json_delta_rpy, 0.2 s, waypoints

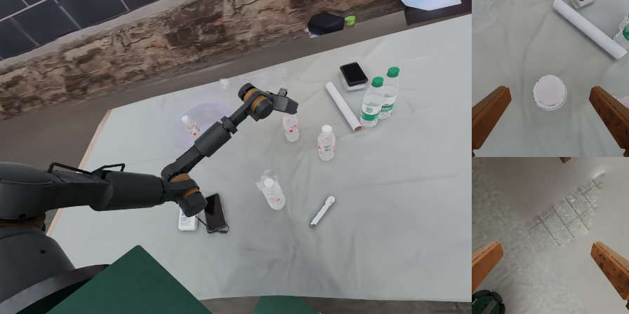R 449 -430 -43, 41 -2 -91, -3 -100 1, 72. L 791 395 206, 60 0 -80, -1 -100 -1, 63. Base. Head 36 59. Camera 265 31 833, 32 53 -79, 54 -79 -31

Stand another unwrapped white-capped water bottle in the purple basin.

{"right": {"rotation": {"roll": 0.1, "pitch": -0.1, "yaw": 0.0}}, "left": {"position": {"x": 6.7, "y": 0.7, "z": -22.6}, "rotation": {"roll": 0.2, "pitch": -0.2, "yaw": -0.1}, "grip": 0.75}, "head": {"pan": -0.1, "tilt": 0.0}}
